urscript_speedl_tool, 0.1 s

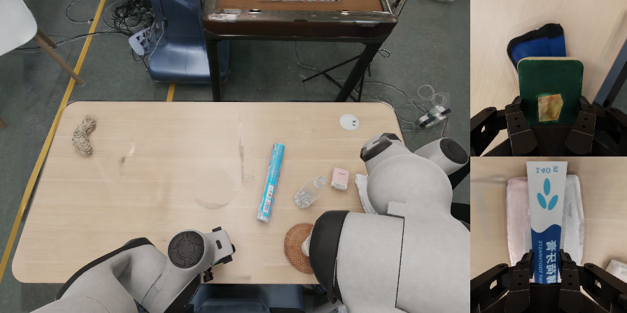R 500 850 247, 0 100 0, -100 0 -7, 29. L -95 842 29, 0 100 -1, 36 -1 -93, 56. Camera 891, 0 91 40, 100 0 0

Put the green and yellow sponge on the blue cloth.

speedl(in_tool([0.000, 0.000, 0.000, 0.00, 0.00, 0.00]), a=5) # right
rq_move(224) # right
speedl(in_tool([0.002, -0.003, 0.000, 0.00, 0.00, 0.00]), a=5) # left
rq_move(119) # left
